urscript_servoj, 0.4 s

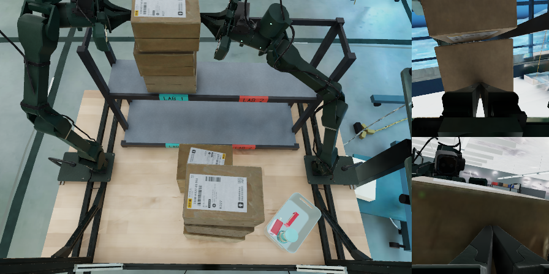R joints -31 112 125 2 -21 -4, 252 44 556, 18 95 25, 96 -23 17, 0. L joints 75 86 126 -53 62 18, 237 234 570, 19 -98 -10, 98 18 12, 0. Camera -331 45 1028, 43 -2 -90, 0 -100 3
servoj([-0.5394, 1.9470, 2.1833, 0.0383, -0.3691, -0.0709]) # right
rq_move(255) # right
servoj([1.3078, 1.4927, 2.2011, -0.9224, 1.0792, 0.3067]) # left
rq_move(255) # left

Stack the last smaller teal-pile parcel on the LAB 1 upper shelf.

servoj([-0.5350, 1.9033, 2.0908, 0.0915, -0.3736, -0.0693]) # right
servoj([1.3330, 1.4586, 2.1087, -0.8712, 1.1131, 0.3216]) # left
